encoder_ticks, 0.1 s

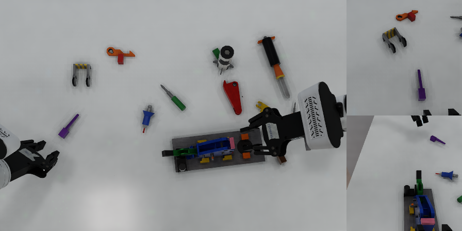R joints 34 91 -117 -60 102 69 267, 317 -95 108, -4 69 -73, 100 7 1, 28. L joints -30 -57 -12 -83 11 -11 96, 321 307 65, 38 -34 -86, -63 -78 3, 28. Camera 168 60 929, 24 -1 -97, -6 -100 0
2437,3082,716,1369,3211,2834,5086,28,1709,1404,1916,1107,2169,1919,3137,28

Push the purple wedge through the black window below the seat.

2437,3082,716,1369,3211,2834,5086,28,1722,1404,1901,1132,2171,1903,3149,30
